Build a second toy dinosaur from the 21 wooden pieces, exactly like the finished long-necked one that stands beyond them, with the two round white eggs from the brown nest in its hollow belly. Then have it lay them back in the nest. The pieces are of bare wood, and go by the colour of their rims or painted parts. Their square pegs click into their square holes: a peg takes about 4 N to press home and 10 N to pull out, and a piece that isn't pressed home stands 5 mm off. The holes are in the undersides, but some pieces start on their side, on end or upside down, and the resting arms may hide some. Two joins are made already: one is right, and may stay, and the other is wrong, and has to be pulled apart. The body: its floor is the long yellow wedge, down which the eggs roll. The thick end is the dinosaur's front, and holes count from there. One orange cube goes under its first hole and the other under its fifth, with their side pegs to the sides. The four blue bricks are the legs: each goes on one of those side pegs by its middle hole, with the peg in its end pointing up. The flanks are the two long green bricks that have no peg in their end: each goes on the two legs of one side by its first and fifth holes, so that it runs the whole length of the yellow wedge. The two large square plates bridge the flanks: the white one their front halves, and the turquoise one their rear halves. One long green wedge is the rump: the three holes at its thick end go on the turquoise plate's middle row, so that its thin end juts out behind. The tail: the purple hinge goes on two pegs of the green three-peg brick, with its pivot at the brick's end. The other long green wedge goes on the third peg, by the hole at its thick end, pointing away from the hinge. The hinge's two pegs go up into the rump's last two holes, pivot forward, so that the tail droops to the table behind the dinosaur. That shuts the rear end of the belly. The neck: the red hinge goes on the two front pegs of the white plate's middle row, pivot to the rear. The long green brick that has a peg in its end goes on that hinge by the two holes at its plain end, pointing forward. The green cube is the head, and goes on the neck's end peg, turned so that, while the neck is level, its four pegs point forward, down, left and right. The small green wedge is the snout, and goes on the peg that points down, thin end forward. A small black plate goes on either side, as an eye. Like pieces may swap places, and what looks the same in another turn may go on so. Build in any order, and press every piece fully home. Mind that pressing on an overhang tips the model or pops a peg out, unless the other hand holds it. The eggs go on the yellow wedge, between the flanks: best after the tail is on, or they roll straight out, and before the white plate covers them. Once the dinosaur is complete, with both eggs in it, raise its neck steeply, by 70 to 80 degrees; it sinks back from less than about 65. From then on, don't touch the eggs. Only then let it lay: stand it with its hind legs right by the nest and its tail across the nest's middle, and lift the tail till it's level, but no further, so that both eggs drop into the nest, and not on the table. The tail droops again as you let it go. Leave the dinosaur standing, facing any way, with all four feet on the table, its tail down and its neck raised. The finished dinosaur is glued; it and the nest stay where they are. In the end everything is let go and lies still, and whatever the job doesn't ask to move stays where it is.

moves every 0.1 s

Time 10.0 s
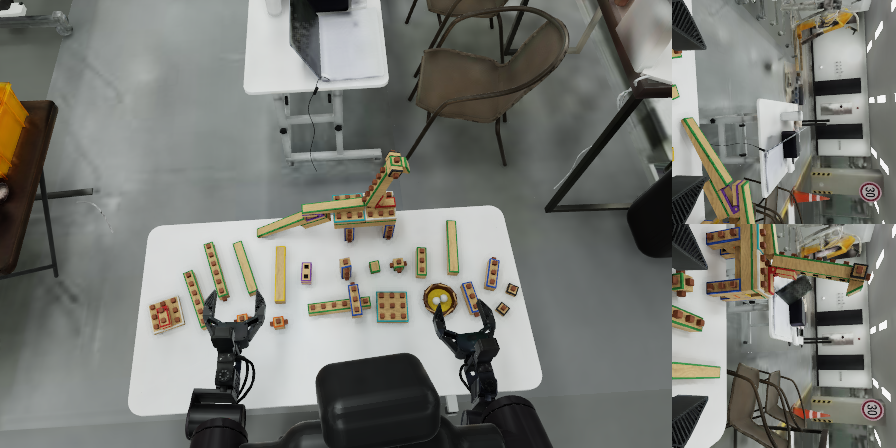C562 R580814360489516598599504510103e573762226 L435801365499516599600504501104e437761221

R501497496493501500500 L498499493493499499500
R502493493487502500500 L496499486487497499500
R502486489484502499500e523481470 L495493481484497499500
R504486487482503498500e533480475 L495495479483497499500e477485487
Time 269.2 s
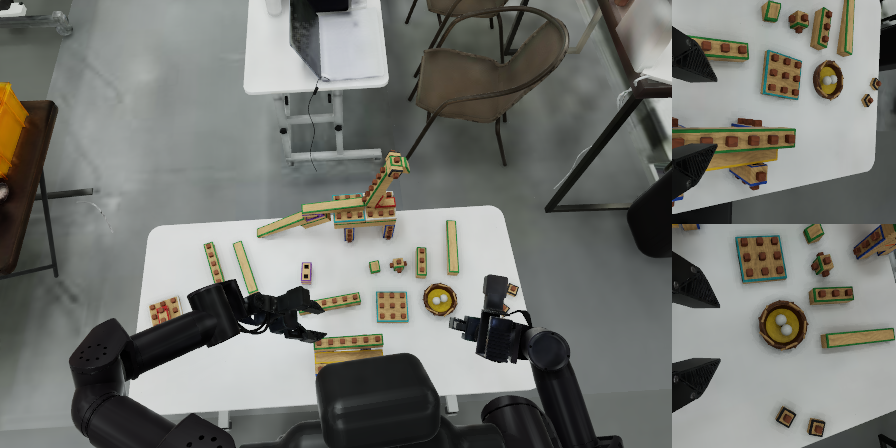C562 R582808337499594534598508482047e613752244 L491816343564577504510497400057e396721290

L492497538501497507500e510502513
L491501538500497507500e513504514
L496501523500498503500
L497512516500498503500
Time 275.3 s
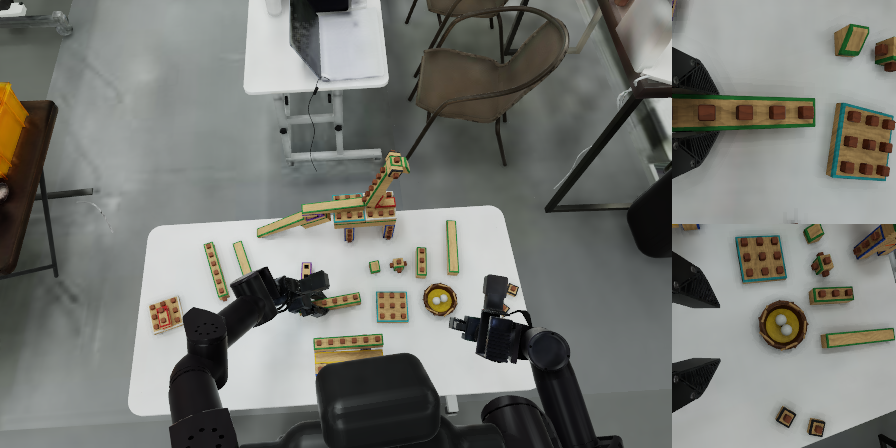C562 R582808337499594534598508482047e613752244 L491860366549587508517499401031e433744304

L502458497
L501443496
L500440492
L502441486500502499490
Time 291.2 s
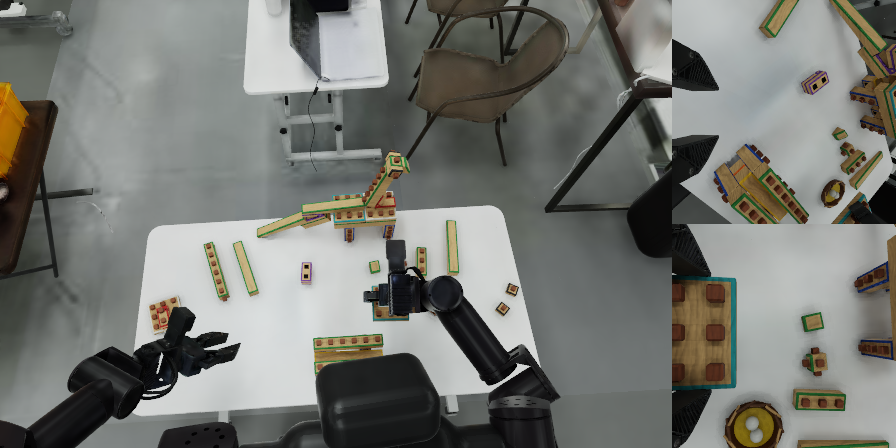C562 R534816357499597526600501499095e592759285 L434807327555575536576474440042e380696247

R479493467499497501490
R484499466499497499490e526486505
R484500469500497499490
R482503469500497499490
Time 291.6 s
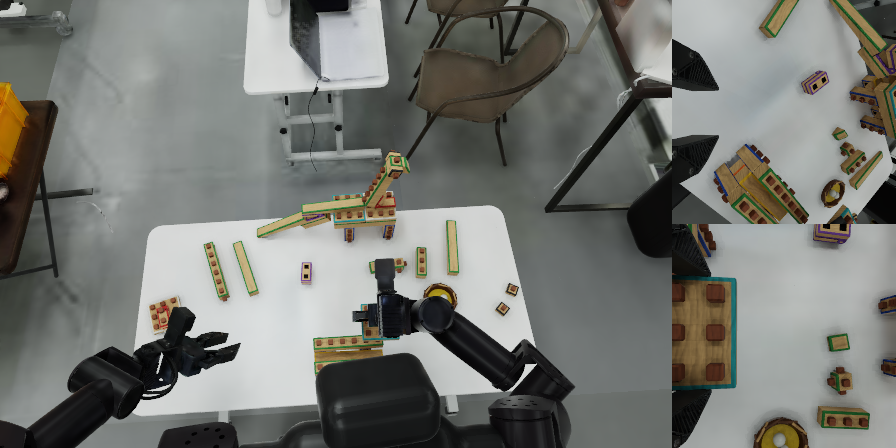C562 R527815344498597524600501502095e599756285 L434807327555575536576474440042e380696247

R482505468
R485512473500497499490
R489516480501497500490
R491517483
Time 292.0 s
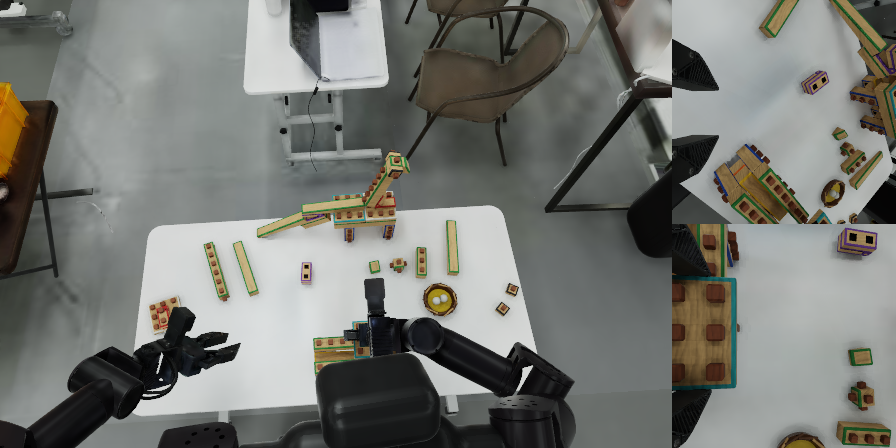C562 R522819335498597525600501504095e600756284 L434807327555575536576474440042e380696247

R491515484
R493510489e499499503
R496510494e502497507
R500509500
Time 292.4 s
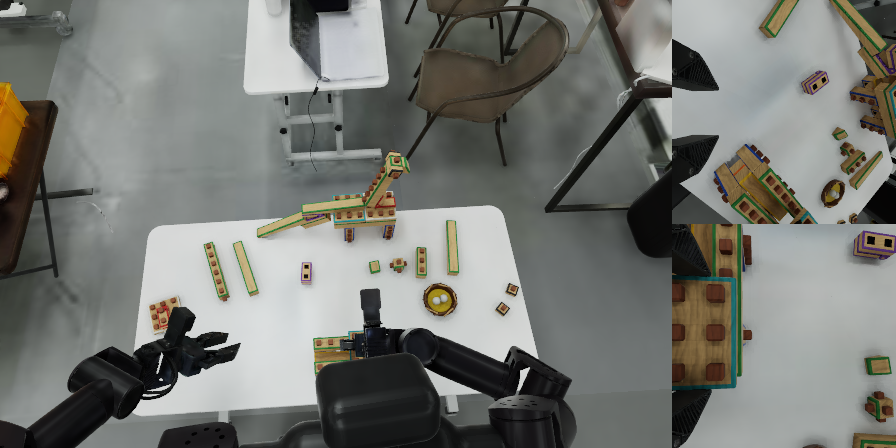C562 R519824330497597524600502504095e600757283 L434807327555575536576474440042e380696247

R501509501
R500509500
R500508500
R499508499e500498506
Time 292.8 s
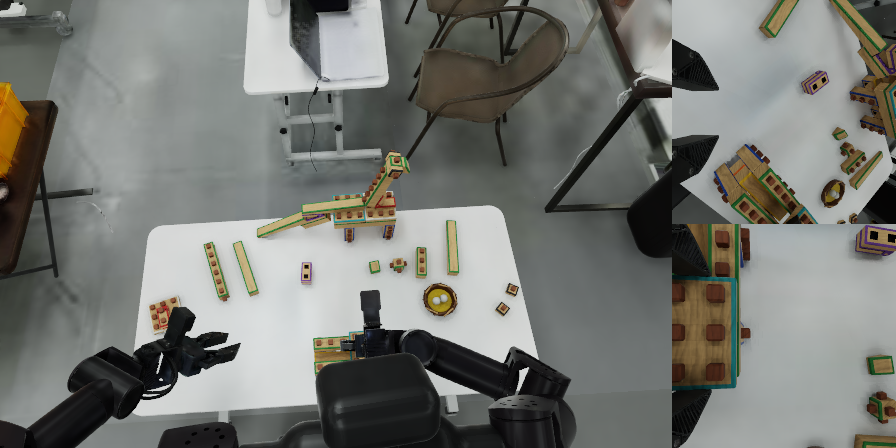C562 R519827330498597524600501504095e600757283 L434807327555575536576474440042e380696247

R499508499e500497507
R501505501
R501502502
hold
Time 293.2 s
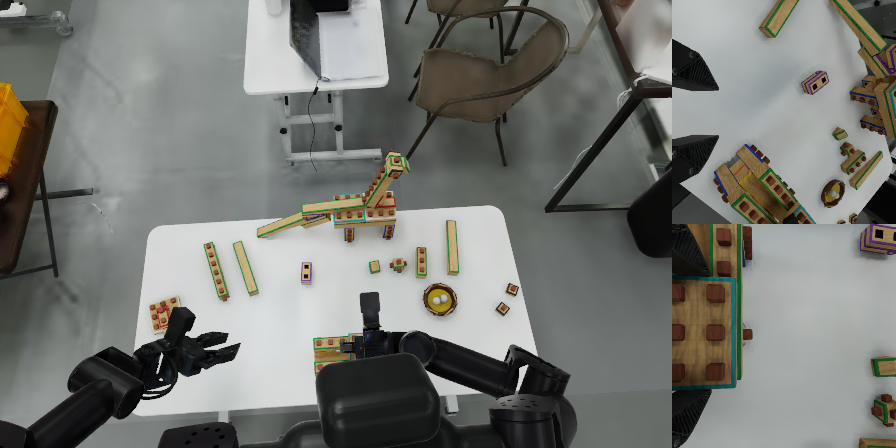C562 R519829330498597524600501504095e600756285 L434807327555575536576474440042e380696247

hold
hold
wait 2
R500500500499499499490
R500501500
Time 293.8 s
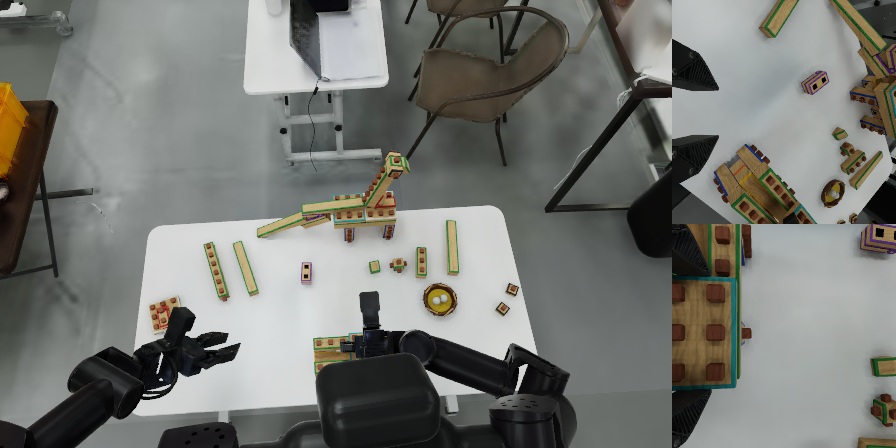C562 R519829330498597524600501505095e600756285 L434807327555575536576474440042e380696247

R499501500
R499502499
R499503499
R499503499e502497506
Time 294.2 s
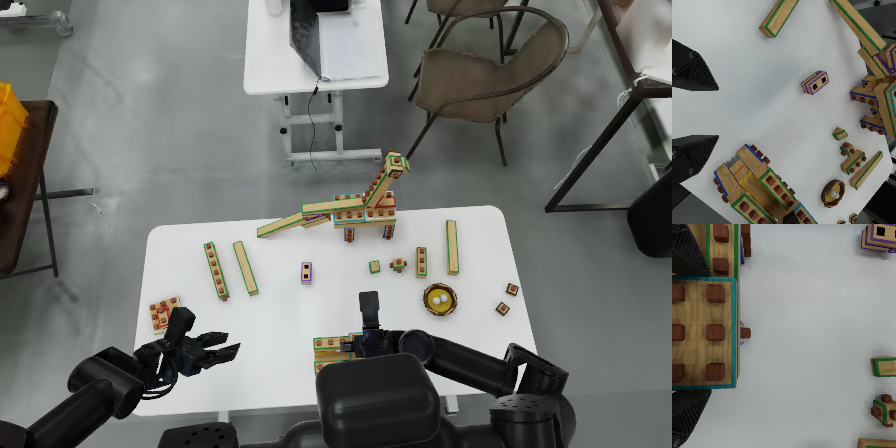C562 R519830330498597524600501505095e600756286 L434807327555575536576474440042e380696247

R499502499e502496506
R501501501
R501502500
R500502499
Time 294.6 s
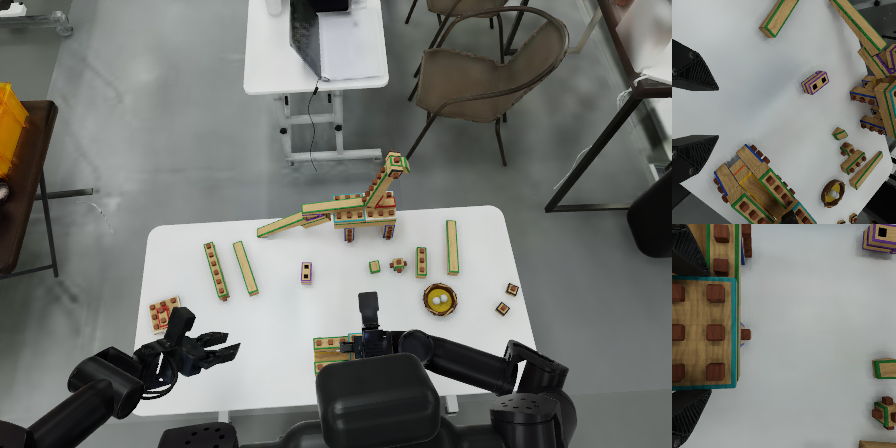C562 R519831330498597524600501505095e600755287 L434807327555575536576474440042e380696247

R500502499
R500503500
R500503499e502496505
R500502499e502496506
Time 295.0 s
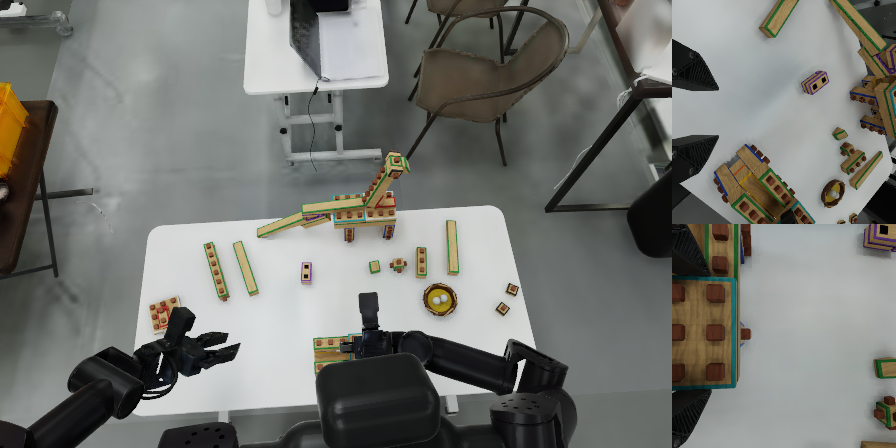C562 R519832330498597524600501505095e600755287 L434807327555575536576474440042e380696247

hold
hold
hold
hold
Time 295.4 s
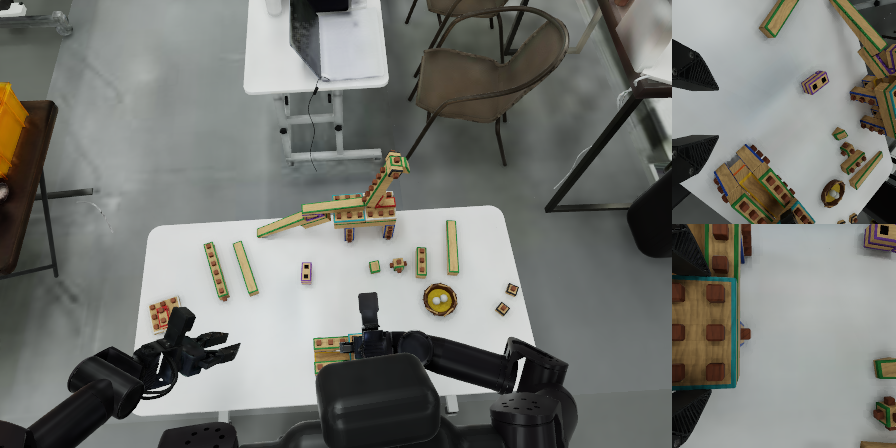C562 R519832330498597524600500505095e600754288 L434807327555575536576474440042e380696247

R500500500500500500514
R500500500500500500509
R500496499500500500508
R500492498500500500505
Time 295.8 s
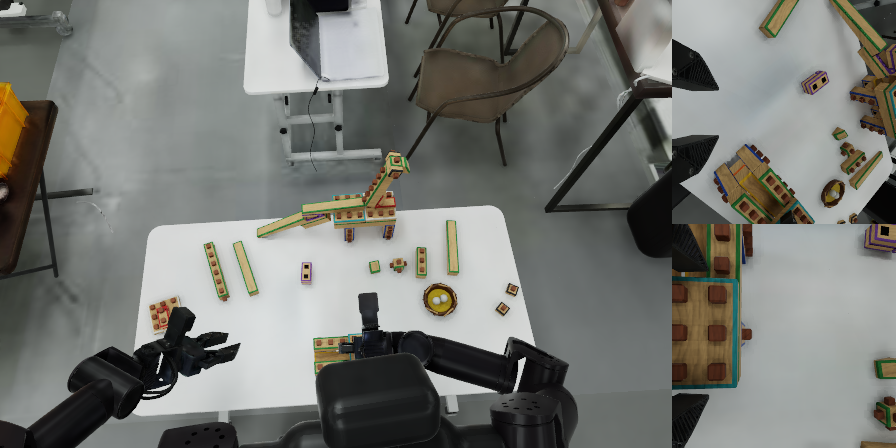C562 R519831330498597524600500505102e601754288 L434807327555575536576474440042e380696247

R500490498
R500490499
R501490500e504494507
R501492500e504493509
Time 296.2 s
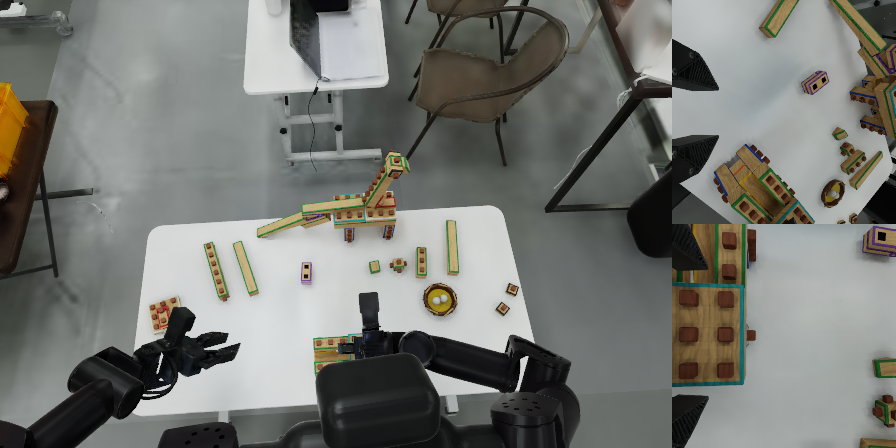C562 R519828329498597523600501505103e602753289 L434807327555575536576474440042e380696247

R501492500
R500491499
R500490498
R501490498
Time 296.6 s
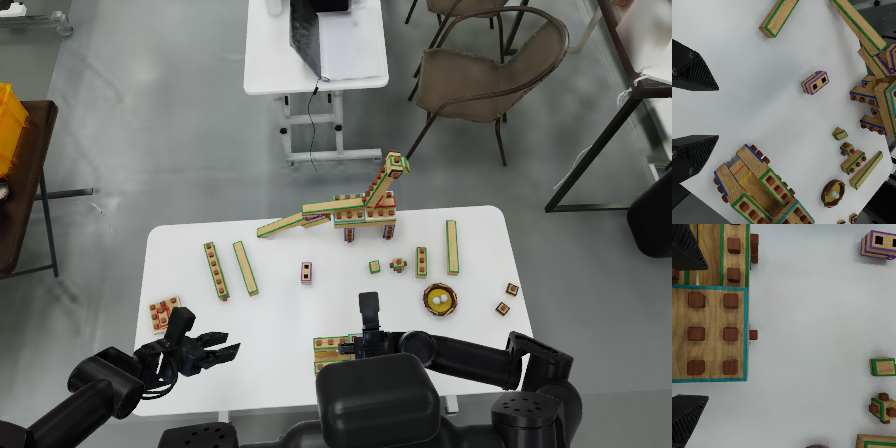C562 R519824328498597524600500505103e603751291 L434807327555575536576474440042e380696247

R501489499
R500489499e504492509
R500489500e504491511
R501492501
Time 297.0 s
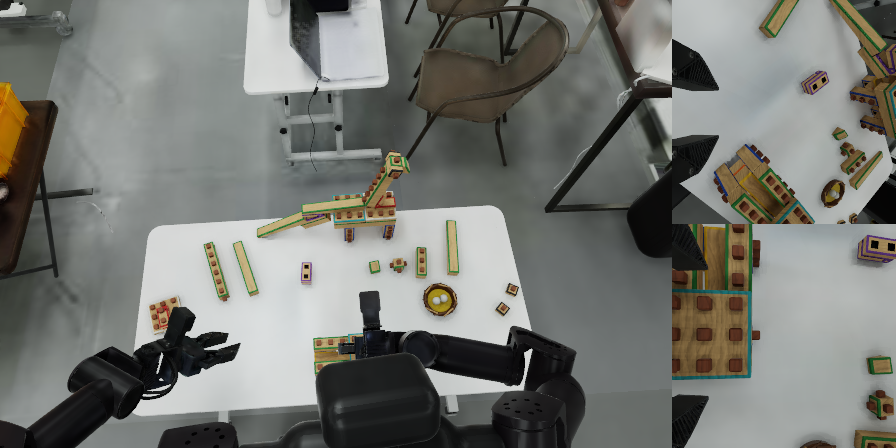C562 R519820327498597524600501505103e604749293 L434807327555575536576474440042e380696247

R501497500497499502460
R501501498493499505460
R502501502493500506460
R503501503493500506460e511485509
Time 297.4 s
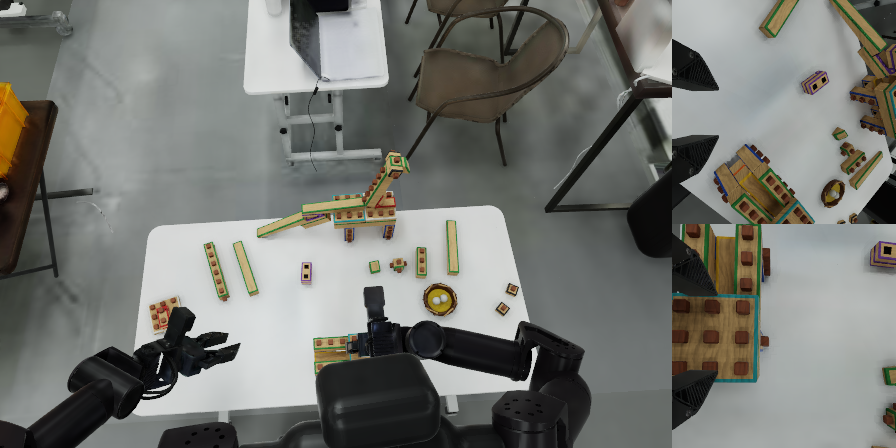C562 R518820326490599513599509506063e607746294 L434807327555575536576474440042e380696247

R503501502492499506460e511484510
R505501504493499505460
R503501502493500506460
R502501502493500506468
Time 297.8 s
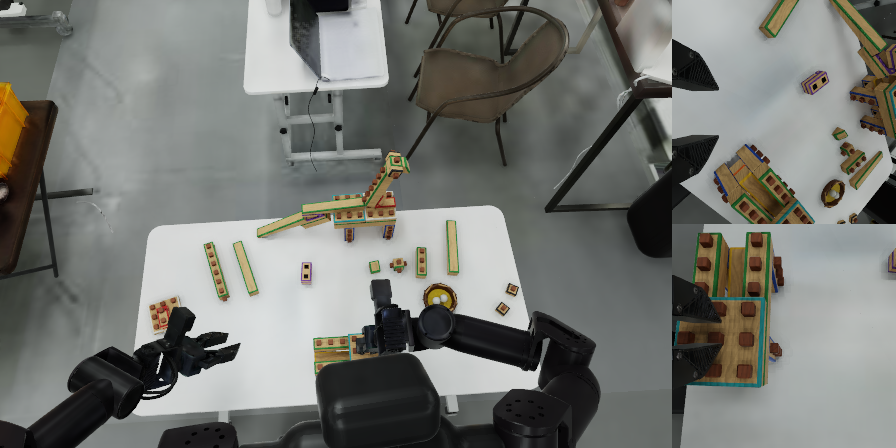C562 R519821325482598503598518506019e610742297 L434807327555575536576474440042e380696247

R503502503496500503482
R503503504
R501504501
R501505500
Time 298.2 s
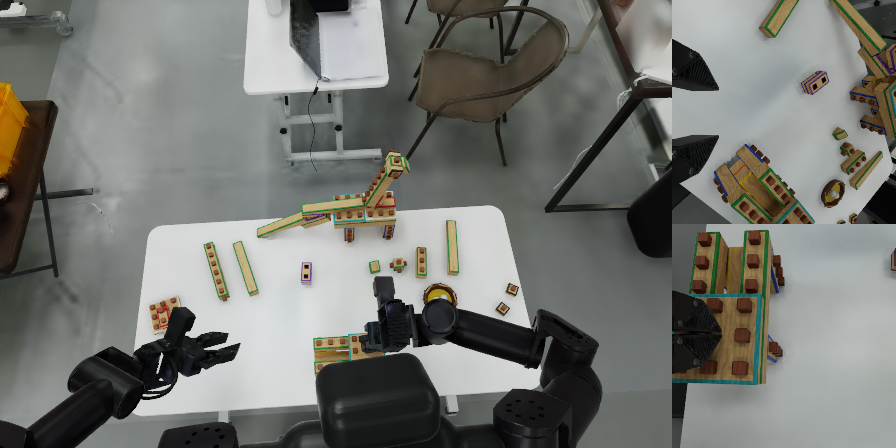C562 R520822326480598500598520505000e611741297 L434807327555575536576474440042e380696247

R501505498
R502505496499500499500e500498503
R503506495e500498503
R504507495
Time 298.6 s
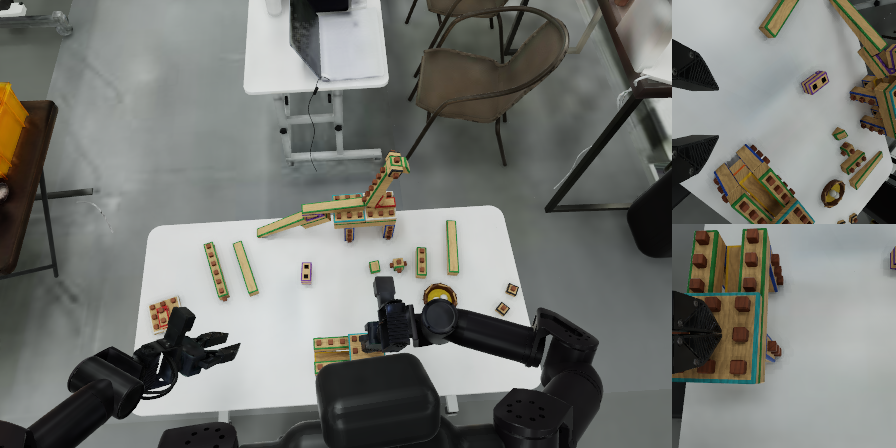C562 R520822326480598500598520505000e611740298 L434807327555575536576474440042e380696247

R504508494498500498500
R505509493498500498500
R505511494
R505513494
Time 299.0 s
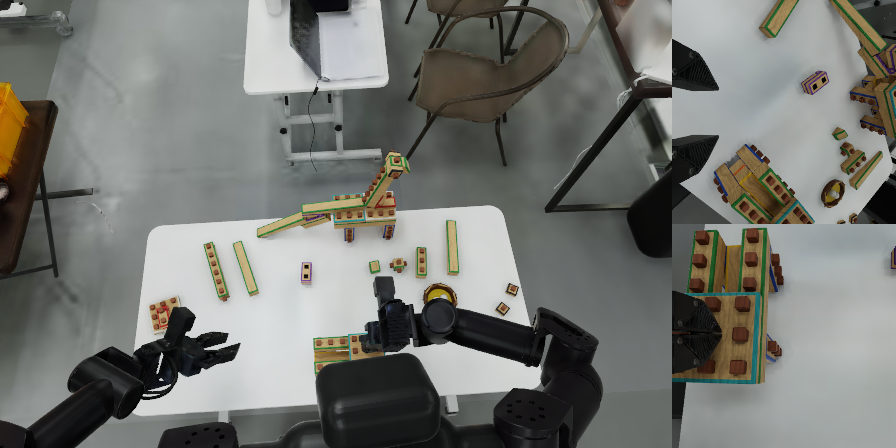C562 R520822326479598499598521505000e611740298 L434807327555575536576474440042e380696247

R506514493
R507514492498500497500
R508514491497500497500
R500500500500500500500
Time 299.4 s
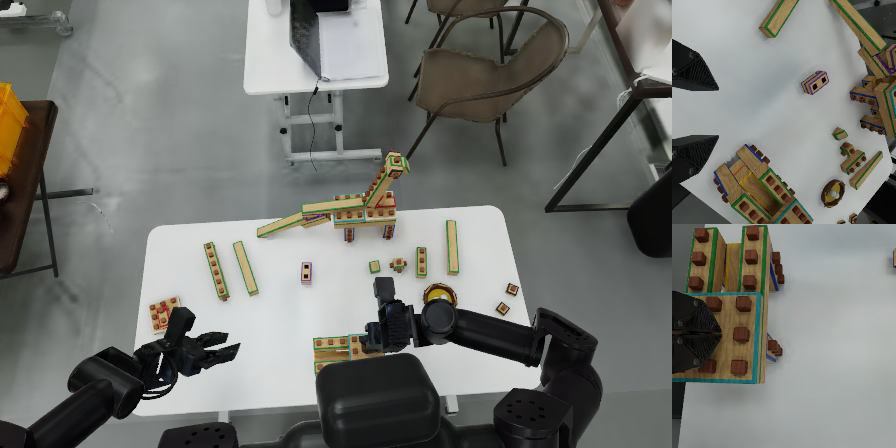C562 R520823326479598499598521505000e611740298 L434807327555575536576474440042e380696247

R500500500
R501500499
R501501498
hold
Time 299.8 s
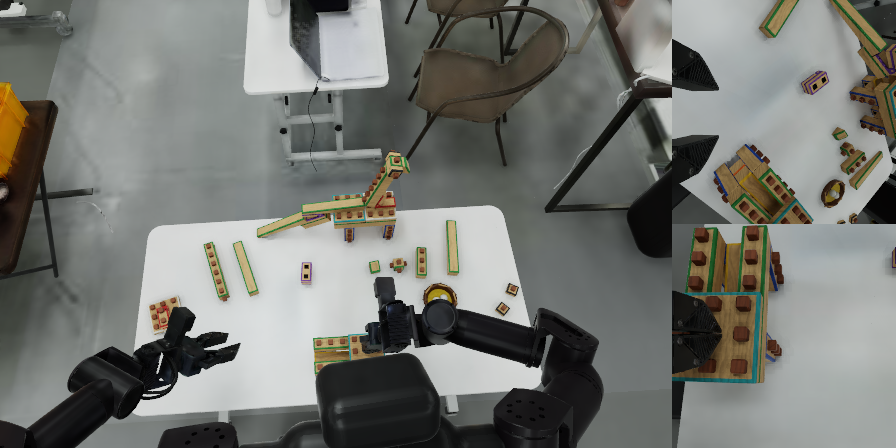C562 R520823326479598499598521505000e611740298 L434807327555575536576474440042e380696247

hold
R508488506501501499500
R516475513502501498500
R521480526506502498540
R522493532508502497540
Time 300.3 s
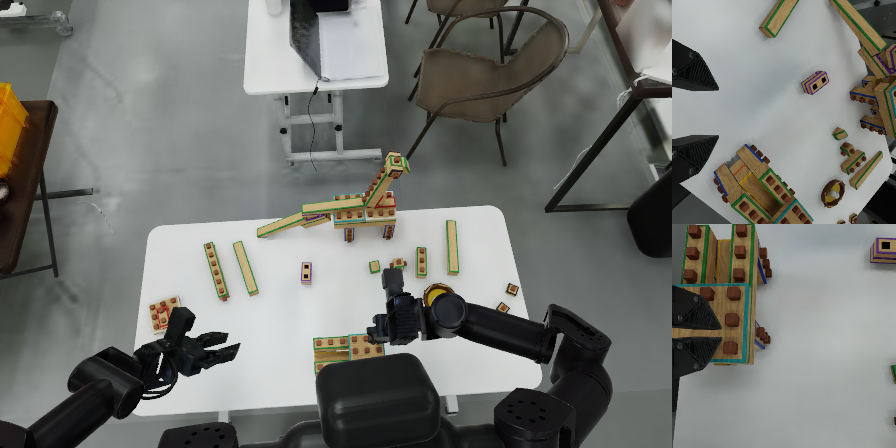C562 R525818331481598503598519504006e614737298 L434807327555575536576474440042e380696247

R524501531507503497540
R514500520504502498527
R515502521504502498515
R518505526506502498507
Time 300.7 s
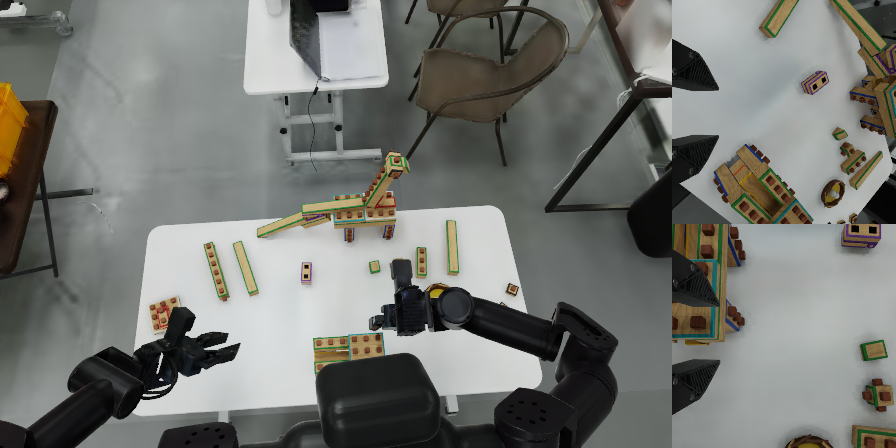C562 R531818340484598510599516503049e616735298 L434807327555575536576474440042e380696247

R524506532507503497500
R515503519504502498500
R514504520505502498500
R517508526506502497500
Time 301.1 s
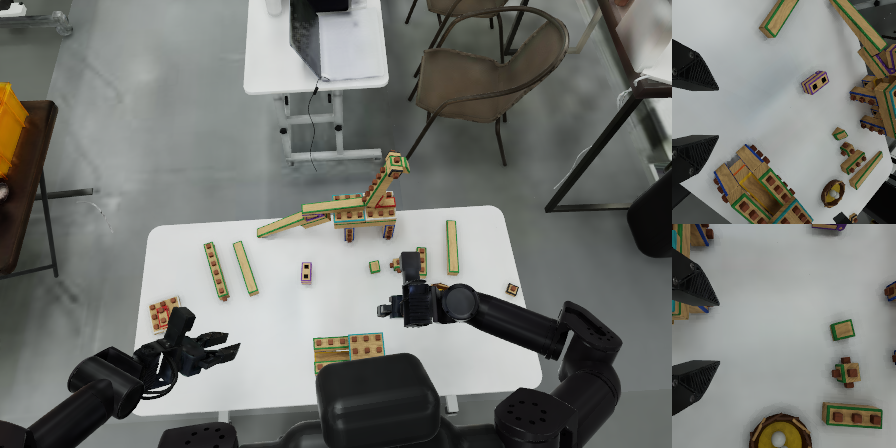C562 R539821351488597520599512501051e617734298 L434807327555575536576474440042e380696247

R523512529506503496500
R513507518504501498500
R512509516504501499500
R516513523505502498500
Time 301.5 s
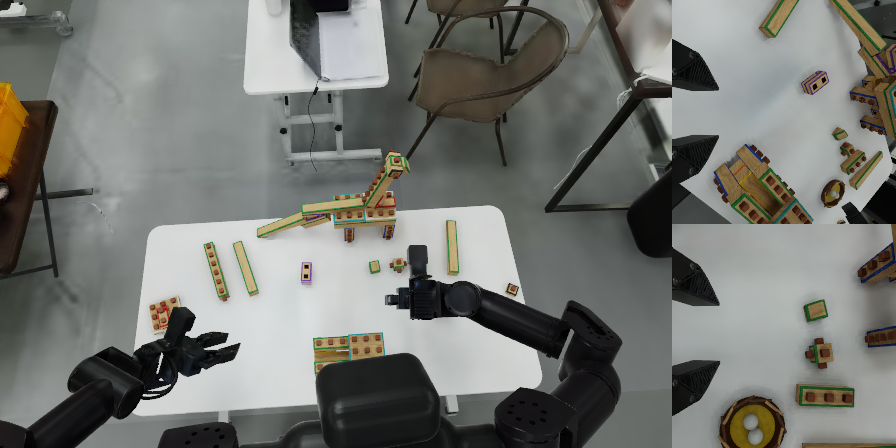C562 R544824359490596527600510500051e617733298 L434807327555575536576474440042e380696247

R522517526506503497500
R511510515504501498500
R511512514503502498500
R514517520504502498500
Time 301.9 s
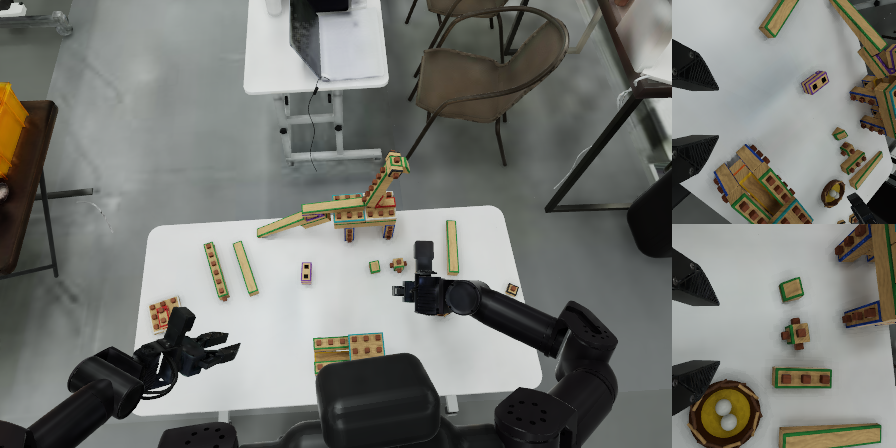C562 R551830369495594534600507497051e616735298 L434807327555575536576474440042e380696247

R519521524505502497500
R511513513503501498500e494509498
R510513513503502498500e493510498
R514518519504502498500
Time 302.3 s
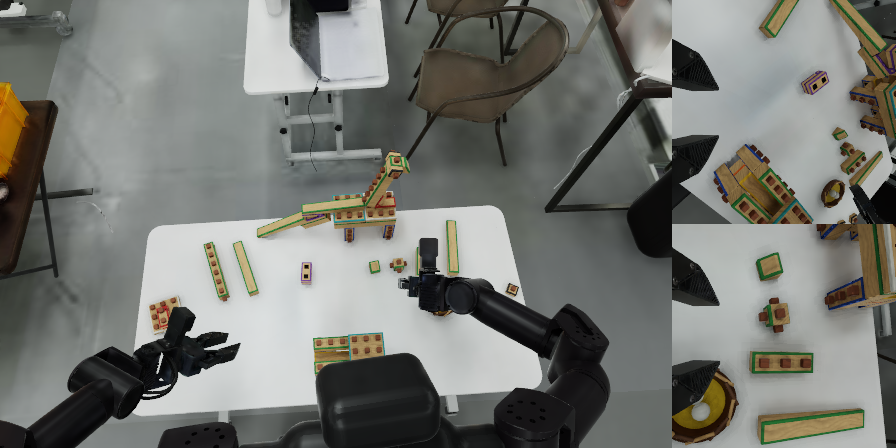C562 R557836377499591540600504495051e613737299 L434807327555575536576474440042e380696247

R517520521505502498500
R511514513503502499500
R507512509502501499500
R507512511502501499500
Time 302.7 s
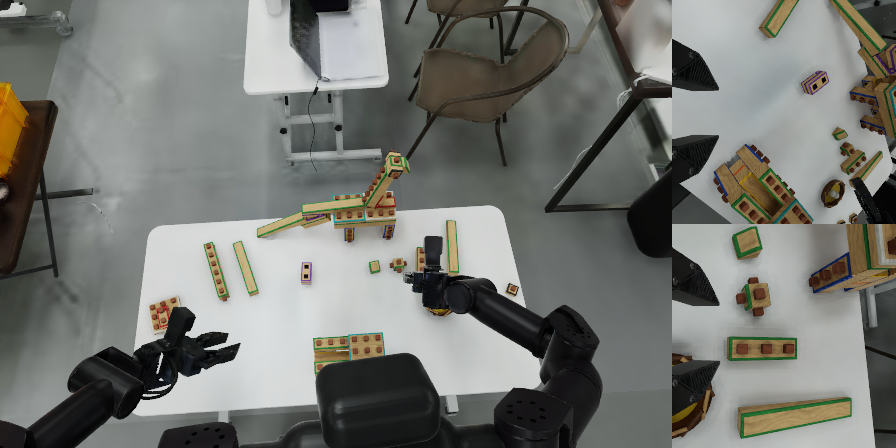C562 R562841383501589545600502493051e610739299 L434807327555575536576474440042e380696247

R508511510502501499500
R506509509502501499500
R504507507502501499500
R503506505
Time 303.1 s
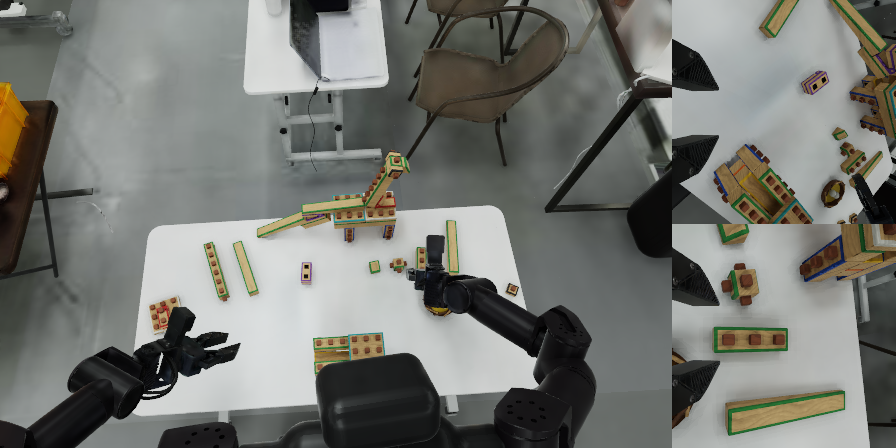C562 R564844387503588548600501492051e608741300 L434807327555575536576474440042e380696247

R503506504501500499500
R503505504
R502505504
R503504505501500500500
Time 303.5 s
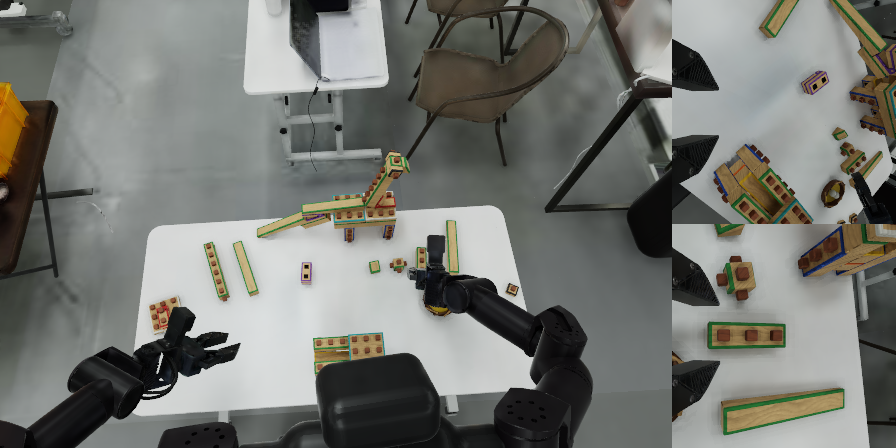C562 R566846389504587549600501492051e607741301 L434807327555575536576474440042e380696247

R502502504
hold
hold
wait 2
R499510506501500499500
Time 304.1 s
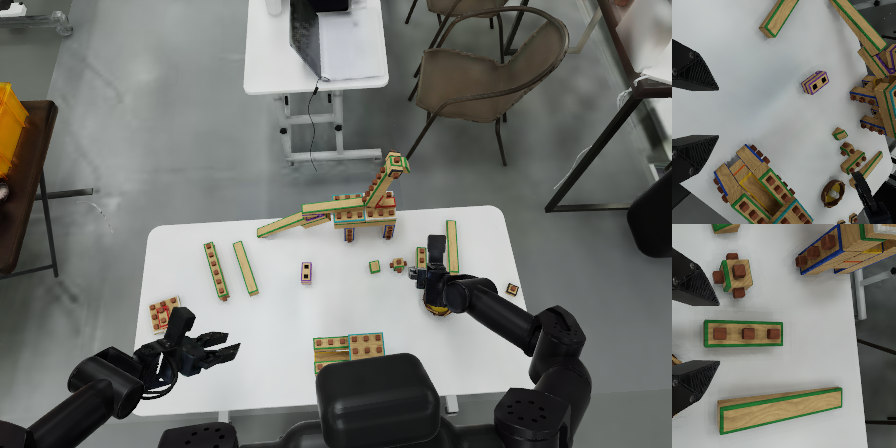C562 R566847390504587549600500491051e605742301 L434807327555575536576474440042e380696247

R500518511
R499520511
R500515511
R500510508
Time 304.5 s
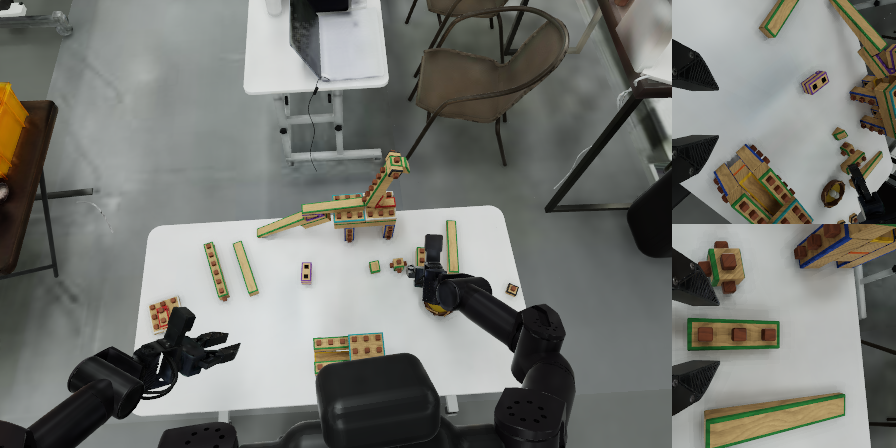C562 R566854394504587550600500492051e599744304 L434807327555575536576474440042e380696247

R500508506
R500508505
R500507505
R500506504
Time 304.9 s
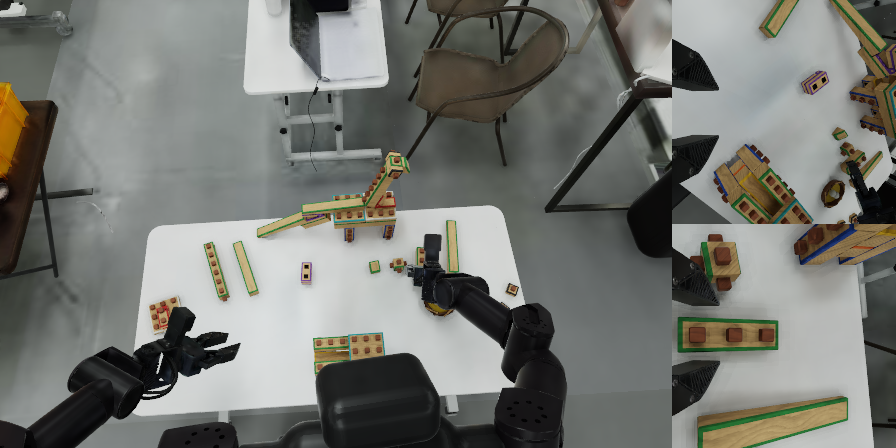C562 R566858396504587550600500491051e594746305 L434807327555575536576474440042e380696247

R500505505
R500506505
R500504504
R500502502501500500460
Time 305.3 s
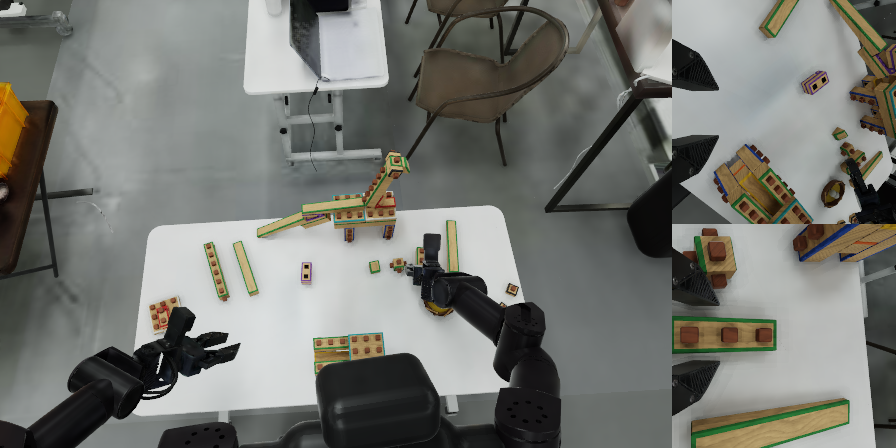C562 R566859397504586550600500491047e590746306 L434807327555575536576474440042e380696247

R500500501501500500460
R500501499500500500460
R500501498499500500470
R500501498499500500470
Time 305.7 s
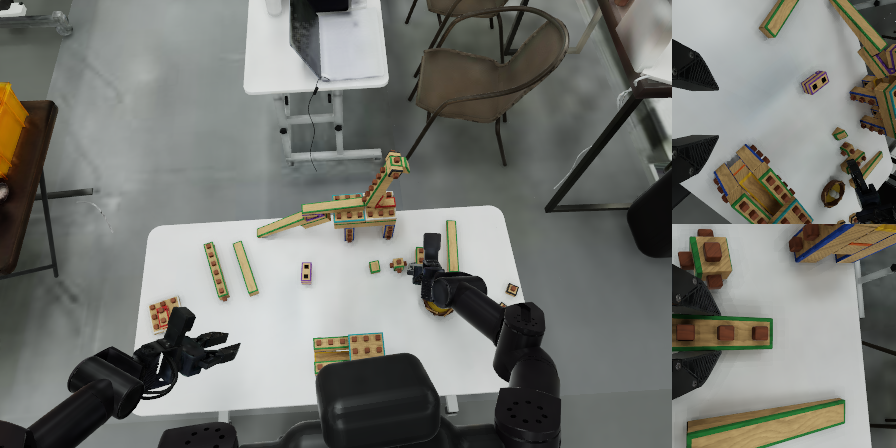C562 R566859398504586551600500491031e590746306 L434807327555575536576474440042e380696247

R500502498500500500470
R500502498
R500502498
R500501498
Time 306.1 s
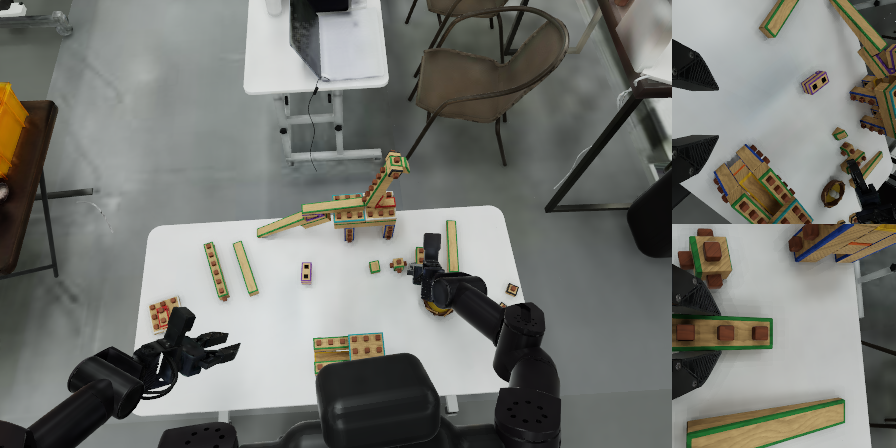C562 R566859398504586551600500491031e590746306 L434807327555575536576474440042e380696247

R500501498
R500501498
R500501498
R500501498
R501501498
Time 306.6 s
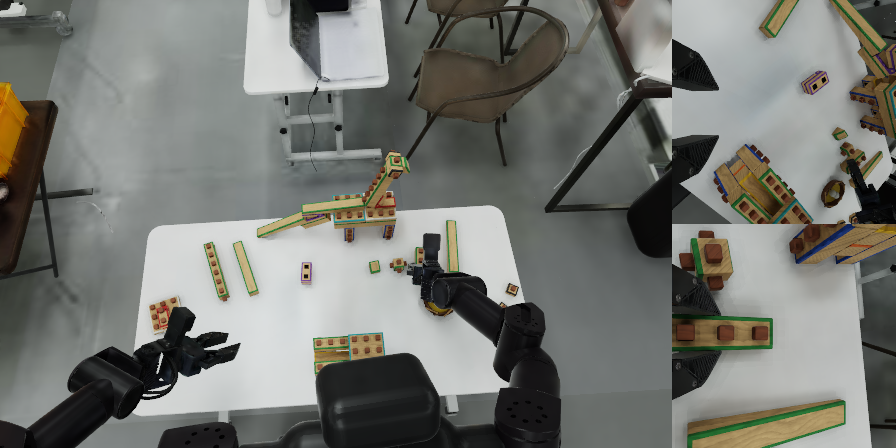C562 R566859398504586551600500492031e591746306 L434807327555575536576474440042e380696247

R501501498
R501501499
R501501499
R501501499
R501501499
R501501499
R501501499
R501501499
hold
R502485495499503500490
R502469490499506500490
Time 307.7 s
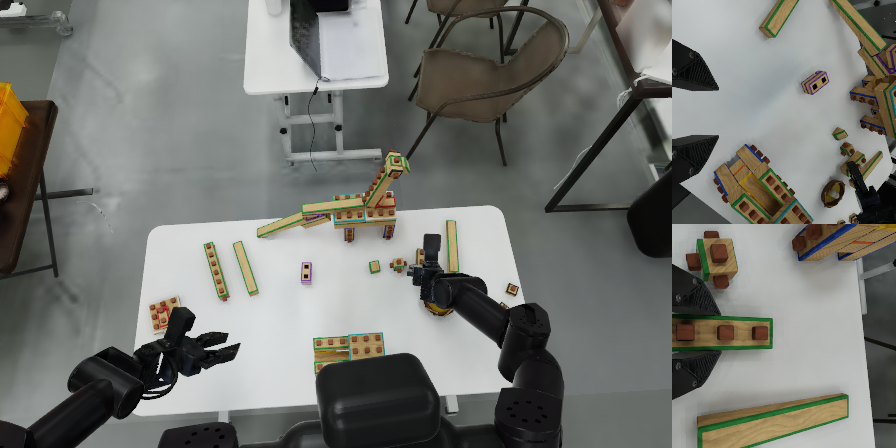C562 R567856395507587550599499488031e594746305 L434807327555575536576474440042e380696247

R502469485501512501490
R503479478501517501490
R501490471500518501490
R501491472500518501490
